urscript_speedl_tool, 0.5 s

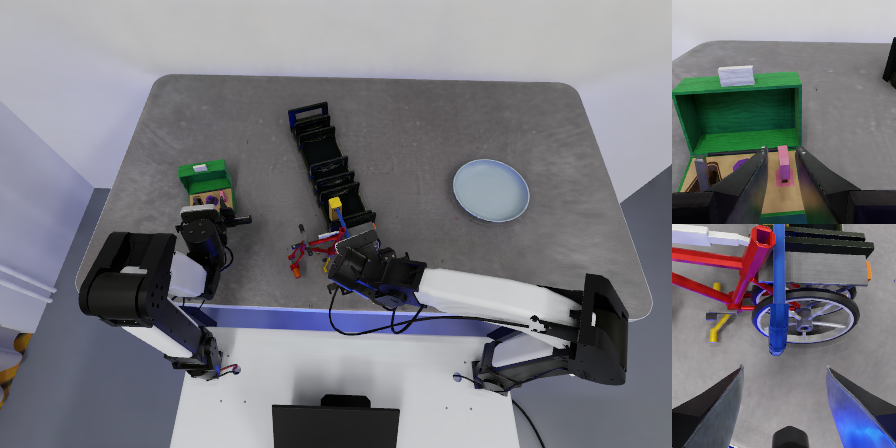R 48 737 285, -13 82 56, 94 -7 33, 49. L -295 763 460, -14 25 96, 99 2 14, 18. Camera 852, -1 89 46, 100 1 0

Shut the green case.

speedl(in_tool([-0.004, 0.088, -0.107, 0.01, 0.00, 0.00]), a=5) # right
rq_move(2) # right
speedl(in_tool([0.086, -0.027, 0.053, 0.01, -0.64, -0.04]), a=5) # left
rq_move(201) # left
